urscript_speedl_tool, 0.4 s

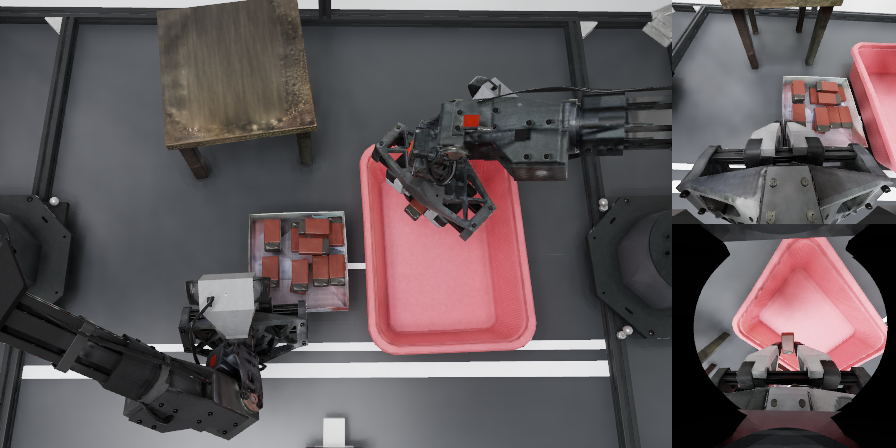R 116 689 238, -1 100 0, 71 1 -70, 22. L -110 741 140, -4 66 75, 100 0 6, 2. Camera 795, 1 96 29, 100 -1 0

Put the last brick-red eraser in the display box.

speedl(in_tool([-0.006, -0.001, 0.000, -0.01, 0.00, -0.97]), a=5) # right
rq_move(206) # right
speedl(in_tool([0.000, 0.000, 0.000, 0.00, 0.00, 0.00]), a=5) # left
rq_move(255) # left
